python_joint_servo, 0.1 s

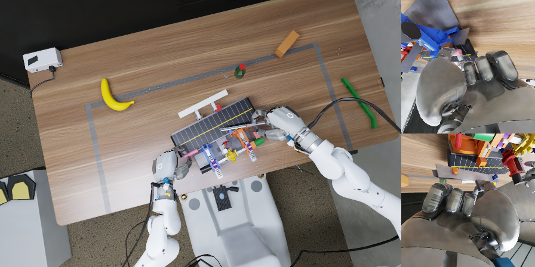R joints -70 -61 -5 -139 -4 -28 12, 479 -117 208, 13 54 -83, -98 17 -4, 6, tips -56 -156 226, -55 -168 225, -28 -145 132, -7 -147 129, 13 -153 122. L joints 66 66 21 -144 -5 49 5, 443 132 118, 4 -48 -88, 91 38 -16, 8, tips -61 158 214, -64 178 217, -33 152 123, -12 154 120, 8 159 113. Camera 404 98 1133, 10 -3 -99, -28 -96 0
right.servo_j([-1.222, -1.061, -0.081, -2.428, -0.068, -0.483, 0.207])
right.gripper.move(0.006)
right.move_thumb(-0.056, -0.156, 0.226)
right.move_index(-0.055, -0.168, 0.225)
right.move_middle(-0.028, -0.145, 0.132)
right.move_ring(-0.007, -0.147, 0.129)
right.move_little(0.013, -0.153, 0.122)
left.servo_j([1.160, 1.156, 0.363, -2.507, -0.081, 0.856, 0.095])
left.gripper.move(0.008)
left.move_thumb(-0.061, 0.158, 0.214)
left.move_index(-0.064, 0.178, 0.217)
left.move_middle(-0.033, 0.152, 0.123)
left.move_ring(-0.012, 0.154, 0.120)
left.move_little(0.008, 0.159, 0.113)

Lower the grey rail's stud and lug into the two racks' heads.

right.servo_j([-1.046, -1.042, -0.219, -2.358, -0.057, -0.403, 0.278])
right.gripper.move(0.000)
left.gripper.move(0.000)
left.move_thumb(-0.062, 0.158, 0.214)
